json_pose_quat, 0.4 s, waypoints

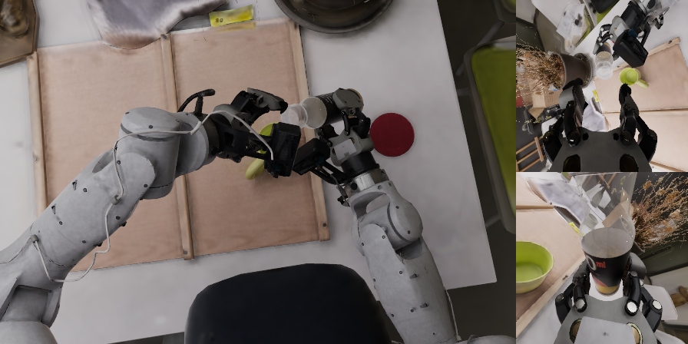R 461 -174 187, 97 23 -7, 21 -67 72, 58. L 415 -57 313, 21 -69 -69, -77 32 -56, 61. Camera 189 -1 1284, 15 -3 -99, -17 -99 0
{"right": {"position": [0.461, -0.174, 0.187], "rotation": [0.192, 0.637, 0.361, 0.654], "gripper": 0.058}, "left": {"position": [0.415, -0.057, 0.313], "rotation": [0.077, 0.438, -0.808, 0.387], "gripper": 0.061}}

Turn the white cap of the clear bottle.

{"right": {"position": [0.462, -0.173, 0.189], "rotation": [0.192, 0.636, 0.360, 0.655], "gripper": 0.018}, "left": {"position": [0.417, -0.061, 0.307], "rotation": [0.075, 0.437, -0.809, 0.386], "gripper": 0.060}}
